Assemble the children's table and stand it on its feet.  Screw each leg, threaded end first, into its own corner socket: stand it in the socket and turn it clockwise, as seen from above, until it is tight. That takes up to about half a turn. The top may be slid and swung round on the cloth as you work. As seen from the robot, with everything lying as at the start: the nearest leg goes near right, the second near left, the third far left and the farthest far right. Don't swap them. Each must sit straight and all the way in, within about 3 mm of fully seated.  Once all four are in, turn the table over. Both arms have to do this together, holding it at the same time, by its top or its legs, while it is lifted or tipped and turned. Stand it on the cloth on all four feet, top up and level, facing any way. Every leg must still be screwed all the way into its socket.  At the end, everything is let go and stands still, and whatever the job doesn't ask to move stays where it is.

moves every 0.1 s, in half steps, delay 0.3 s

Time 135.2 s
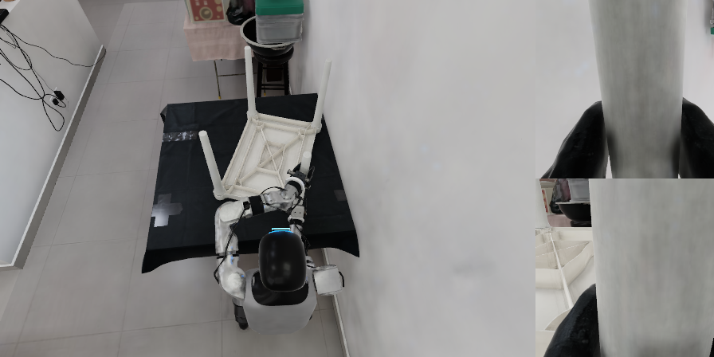C557 R528769406521493598598495479040e531756316 L534708399550518585414500551032e467693345

R492486504506496498490 L498480504504498494490
R492488502 L498482502504498494490
R492490502 L500484500504500496490
R494492500 L500486500
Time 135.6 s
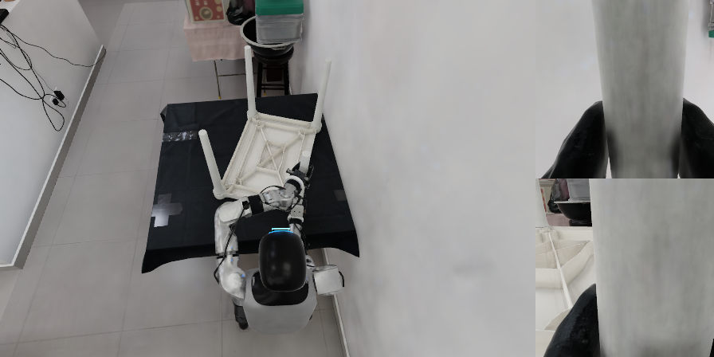C557 R528768407521493597597494478040e531755316 L533708399550519585414502550032e467693345

R496496500 L502488500
R496496500 L502490500
L502492498
L502494498
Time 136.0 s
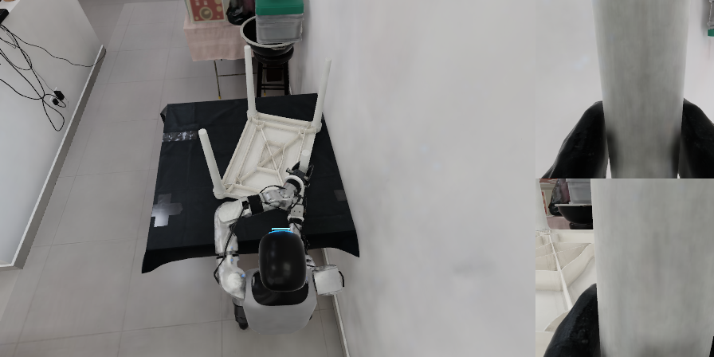C557 R528768407521492597597494478040e532755317 L533707400550518585413503550032e467693345

L502496498
L502496498
L502496498
hold
R498504500
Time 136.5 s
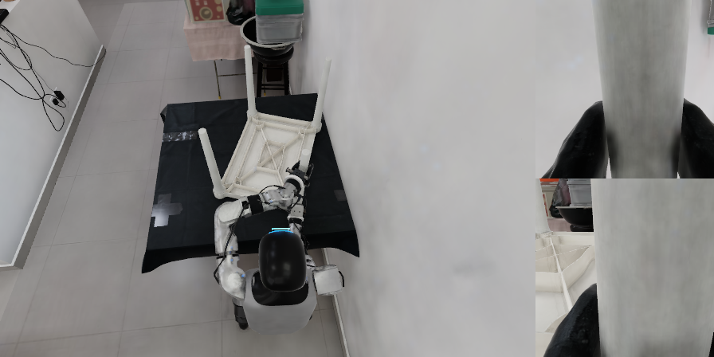C557 R527767407521491597597494478040e532755317 L533706400550517585413503550031e467693344

R498504500
R498488500496500498490 L494482504498500496490
R498470502494500494490 L486464507496500492490
R514436503491496486490 L485432515493496486490
R528412505489492479490 L487410521489492479490
R538392502487490471490 L481394521487490471490
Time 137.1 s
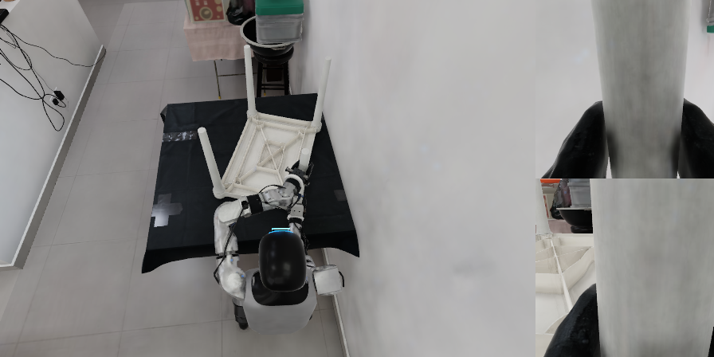C557 R527765407521491597597493479040e531756316 L532705400549516585413504550031e467692344

R544386500487490467490 L475390517488490465490
R542380498490490461490 L464392508490490461490
R538378498490488459490 L454394504490488457490
R530382495490488457490 L446406496490490457490
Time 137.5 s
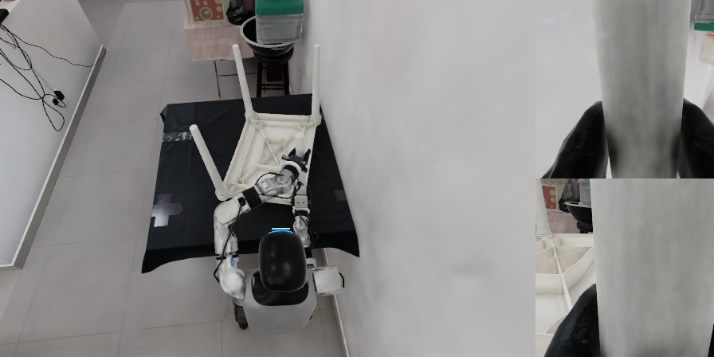C557 R531750407513494599597480486040e533756314 L529689405545514588411517543032e467687342

R524388493492490458490 L442416491490490457490
R514398491494490460490 L437432485492492458490
R510404490494490460490 L433444481492492458490
R496412496496490460490 L423458480494492456490
